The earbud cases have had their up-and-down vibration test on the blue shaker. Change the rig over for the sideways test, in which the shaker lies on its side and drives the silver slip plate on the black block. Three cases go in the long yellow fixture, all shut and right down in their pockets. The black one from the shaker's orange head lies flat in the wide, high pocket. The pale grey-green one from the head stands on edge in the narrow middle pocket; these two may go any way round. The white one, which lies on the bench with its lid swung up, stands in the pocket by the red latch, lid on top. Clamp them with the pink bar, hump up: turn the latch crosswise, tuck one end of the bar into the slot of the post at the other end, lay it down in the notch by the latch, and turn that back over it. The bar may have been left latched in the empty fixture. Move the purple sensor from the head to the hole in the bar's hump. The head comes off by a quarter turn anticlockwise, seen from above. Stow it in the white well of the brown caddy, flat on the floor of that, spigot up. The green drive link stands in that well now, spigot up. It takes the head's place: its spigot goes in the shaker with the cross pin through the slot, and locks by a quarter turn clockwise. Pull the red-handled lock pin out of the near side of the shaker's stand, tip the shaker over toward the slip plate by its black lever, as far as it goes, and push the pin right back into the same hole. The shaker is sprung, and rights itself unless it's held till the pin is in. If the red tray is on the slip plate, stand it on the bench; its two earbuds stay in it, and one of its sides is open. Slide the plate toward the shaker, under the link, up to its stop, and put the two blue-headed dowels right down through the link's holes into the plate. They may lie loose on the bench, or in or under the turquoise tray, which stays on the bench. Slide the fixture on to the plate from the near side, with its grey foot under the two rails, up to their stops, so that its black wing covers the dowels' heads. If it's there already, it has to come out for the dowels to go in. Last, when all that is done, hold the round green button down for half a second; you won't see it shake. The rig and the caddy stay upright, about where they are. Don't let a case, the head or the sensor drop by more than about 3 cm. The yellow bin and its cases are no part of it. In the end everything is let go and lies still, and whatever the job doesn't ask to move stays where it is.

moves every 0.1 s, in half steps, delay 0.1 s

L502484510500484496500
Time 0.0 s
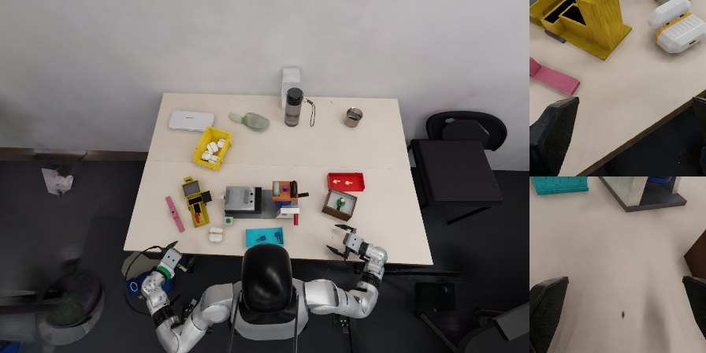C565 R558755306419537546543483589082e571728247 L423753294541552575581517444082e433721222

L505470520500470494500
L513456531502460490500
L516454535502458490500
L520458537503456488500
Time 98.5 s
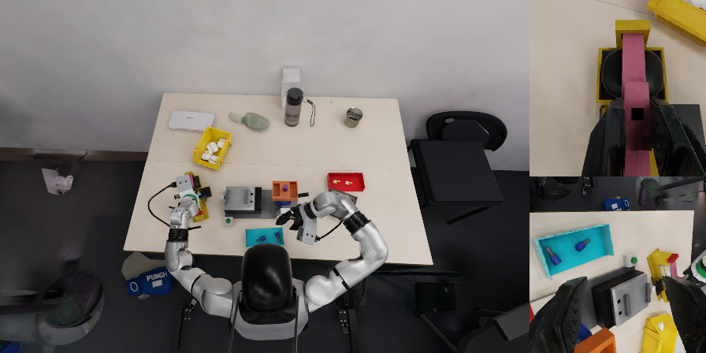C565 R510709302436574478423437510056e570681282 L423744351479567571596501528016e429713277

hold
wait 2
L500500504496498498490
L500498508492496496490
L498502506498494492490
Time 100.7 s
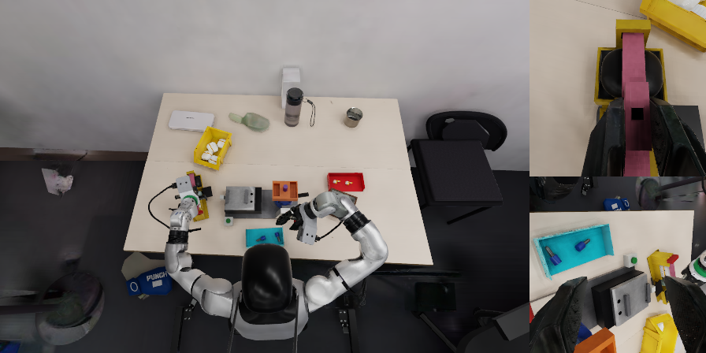C565 R510709302436574478423437510056e570681282 L424744352482565574597497525016e428714276

L494504498
L496504498
L496504498
L498504498
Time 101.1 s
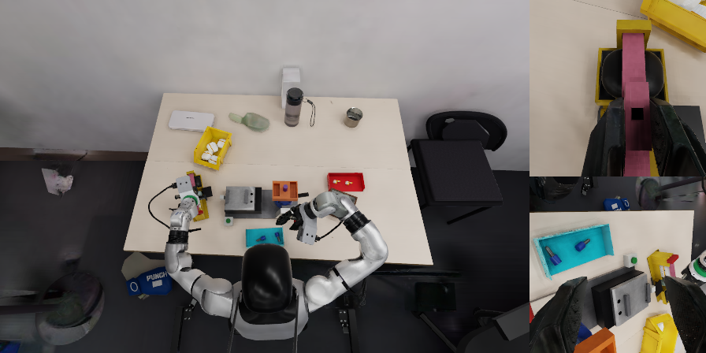C565 R510709302436574478423437510056e570681282 L423745352482565574597498526016e428714276

L498504498
L498502498
L498502498
L498502498
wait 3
L498502498498498502521
L498502498498498502521
L502498502500500500514
L508488508506502496500
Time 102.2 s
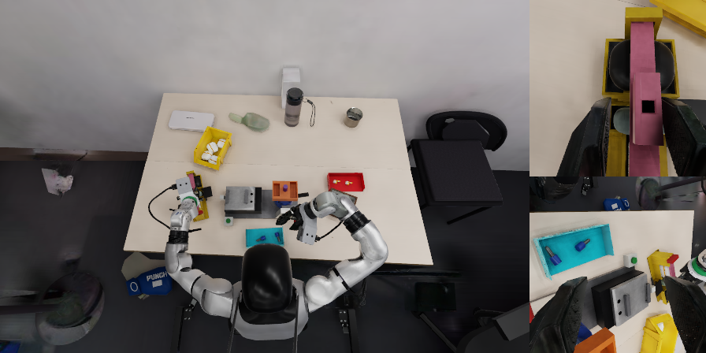C565 R510709302436574478423437510056e570681282 L422746351479567571596501527035e429714276

L508488508506502498500
L506490506
L504492504
L504468490502506500500
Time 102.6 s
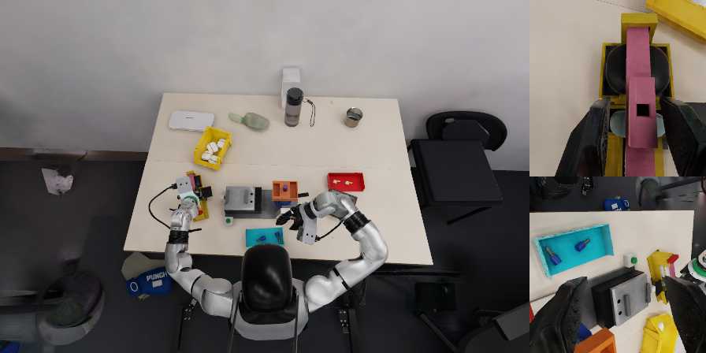C565 R510709302436574478423437510056e570681282 L423745351480565573596500526035e428713275

L507442474500510500500
L512442461498526500500
L516456455498538500500
L516472457498544502500
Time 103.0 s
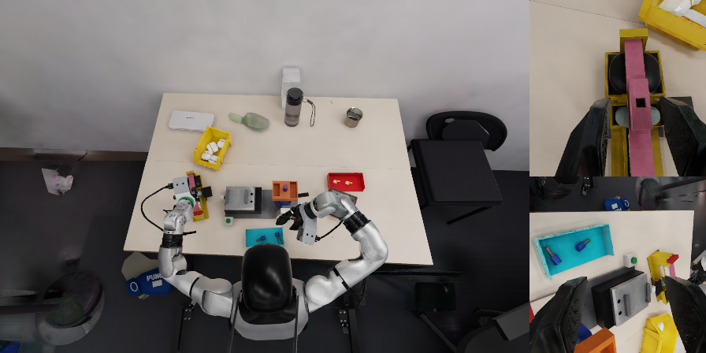C565 R510709302436574478423437510056e570681282 L423736346488565575599501515035e424709271

L518478463500546502500
L511484470502544504500
L503488476502544504500
L501492482502544506500
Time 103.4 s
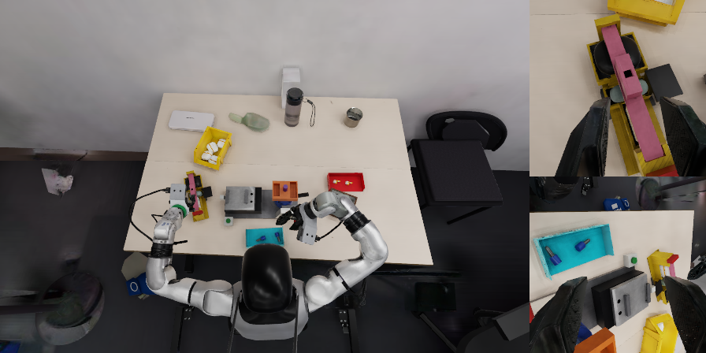C565 R510709302436574478423437510056e570681282 L425734339509565575599501487035e420703263

L495500484502542506500
L489510481500540508500
L489510483500540508500
L487506481498540510500
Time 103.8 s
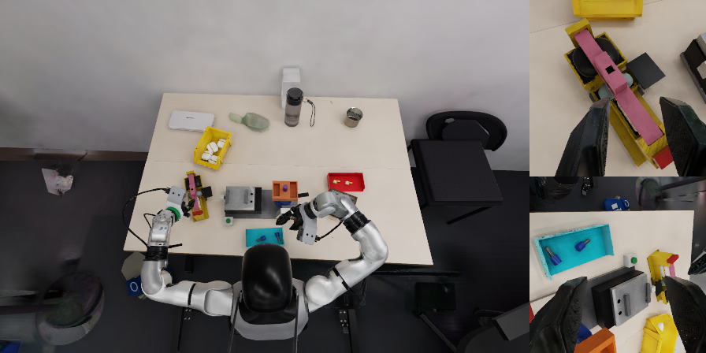C565 R510709302436574478423437510056e570681282 L426734336528565571592503460035e420700261

L487506477496540510500
L485502471494540510500
L488502467494540510500
L488500461492540510495
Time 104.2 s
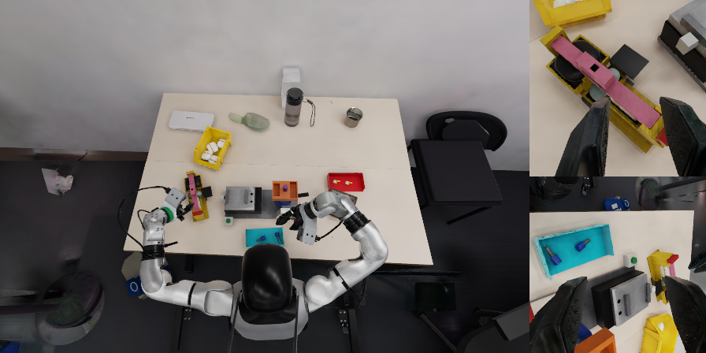C565 R510709302436574478423437510056e570681282 L426733333544567560578505437035e420699262

L490502459492540510495
L494510464488540509495
L495518468486536509500
L493520476488522507500
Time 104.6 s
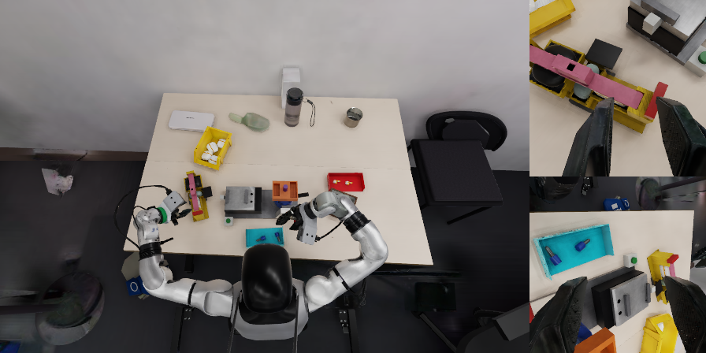C565 R510709302436574478423437510056e570681282 L427733328555571544558505419029e421700264

L489524479490514506500
L493522486492512504500
L494520490492512504500
L495522488490510504500
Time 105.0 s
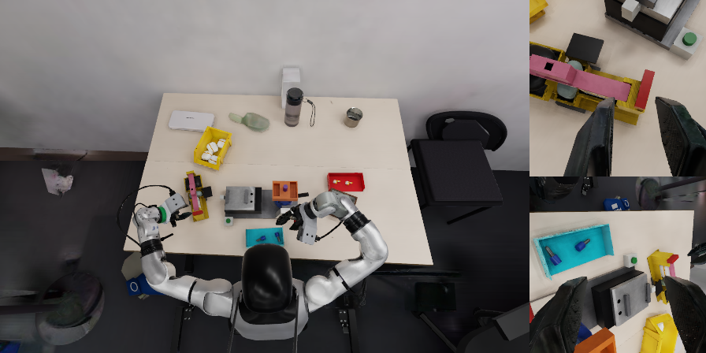C565 R510709302436574478423437510056e570681282 L427736325558574535549503413029e422701268

L495522488490510504500
L495520488492508504500
L492514492494504504500
L492510494
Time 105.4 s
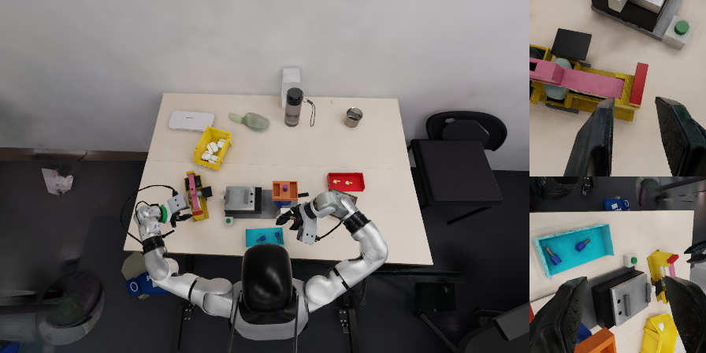C565 R510709302436574478423437510056e570681282 L427738324558576529544501410029e423702270

L494506496
L494506496
L494504496
L494504496
L496504498
